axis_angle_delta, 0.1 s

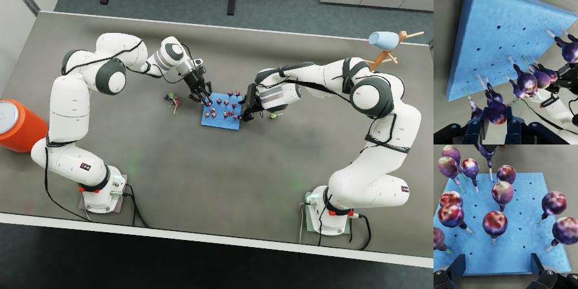R 431 -82 21, 5 67 -74, 100 -7 1, 84. L 421 74 88, -64 -63 -44, 42 -77 49, 26. Camera -200 -5 1206, 34 2 -94, 9 -100 2

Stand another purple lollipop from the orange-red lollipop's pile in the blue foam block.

right position: -0.2 -0.2 -1.9; rotation: -0.53 0.63 0.56 0.8; gripper: 8.5
left position: 0.3 0.1 -1.1; rotation: 0.59 -0.60 0.54 0.6; gripper: 0.0
